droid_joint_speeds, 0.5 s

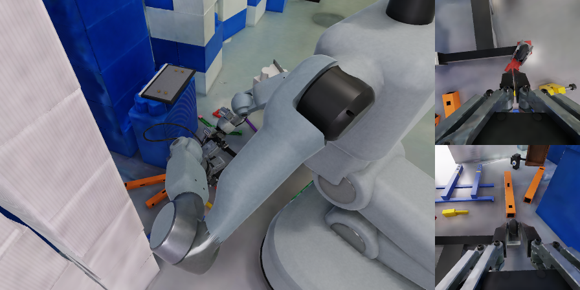R joints -21 78 -51 45 24 11 -38, 459 137 88, 4 81 -59, 100 0 6, 22. L joints 52 -42 16 -93 14 16 57, 310 170 89, -3 -37 -93, -100 9 -1, 3. Camera -143 566 1000, 50 -44 -75, -66 -75 0

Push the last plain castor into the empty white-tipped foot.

[0.00, 0.00, 0.00, 0.00, 0.00, 0.00, 0.00, 1.00, 0.00, -0.02, 0.01, 0.05, 0.01, -0.03, -0.02, 0.98]
